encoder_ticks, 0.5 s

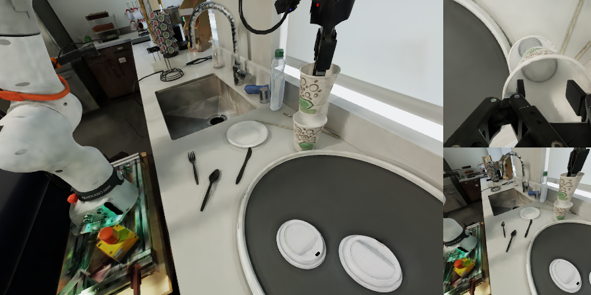R joints -9 19 -6 -85 0 105 27, 640 -175 228, -2 -3 -100, 68 73 -4, 50. Camera 276 -495 435, 20 71 -67, 91 -39 -15
1943,2265,1976,1075,2044,3245,2356,50

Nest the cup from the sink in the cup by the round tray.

1934,2274,1977,1089,2065,3237,2333,50
